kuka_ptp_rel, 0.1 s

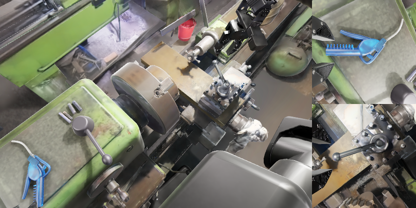R joints 44 -113 -29 -59 30 -73 28, 397 -548 46, 11 7 -99, 47 87 11, 50. L joints 50 77 71 -130 109 78 16, 340 357 76, 39 -20 -90, -43 -90 2, 44. Camera 160 18 662, 33 -26 -91, -62 -79 0

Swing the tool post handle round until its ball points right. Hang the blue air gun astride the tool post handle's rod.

R: PTP_REL {A1 1.26, A2 -0.34, A3 -0.22, A4 -0.01, A5 0.49, A6 0.83, A7 -1.17}
R: GRIP(49.1)
L: PTP_REL {A1 0.38, A2 0.37, A3 -0.91, A4 -0.19, A5 -2.04, A6 -1.21, A7 -1.44}
L: GRIP(43.3)
